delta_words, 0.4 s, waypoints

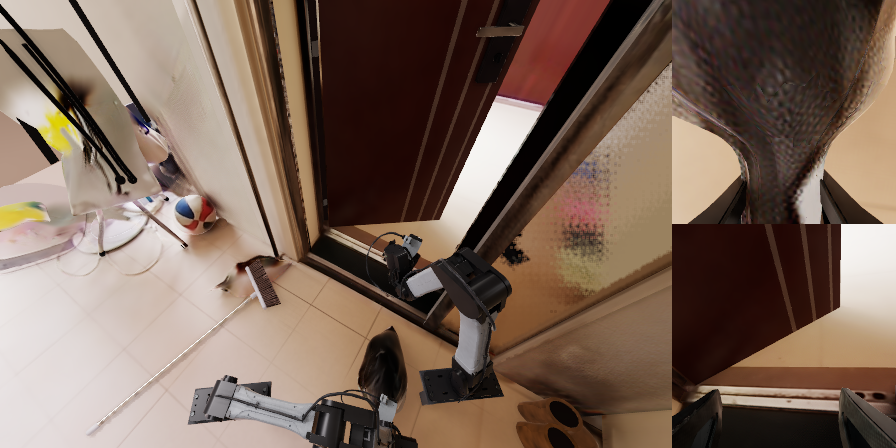R 234 801 542, 29 36 89, 90 21 -37, 68. L 130 1153 42, 7 94 33, 91 7 -40, 36. Camera 1242, -1 78 63, 100 1 0

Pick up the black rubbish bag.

R left 1 tipleft 1 open 1 L left 20 down 30 away 20 tipaway 9 ccw 1 tipleft 1 close 36
